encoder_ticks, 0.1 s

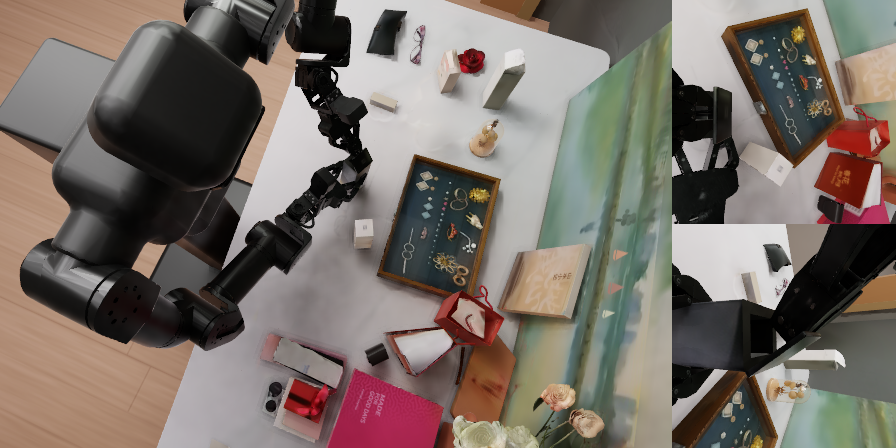R joints -10 -7 82 -73 -17 -7 -10, 218 258 108, 39 88 -28, 91 -42 -5, 45. L joints 13 101 -65 -142 58 -12 36, 212 263 202, 61 -26 -75, -41 -91 -1, 0. Camera 341 -170 1198, -10 24 -96, 92 39 0
1938,1970,2986,1215,1850,1963,1931,45,2198,3197,1313,435,2709,1916,2461,0

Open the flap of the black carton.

1938,1970,2986,1215,1850,1963,1931,0,2190,3187,1329,432,2723,1935,2457,0
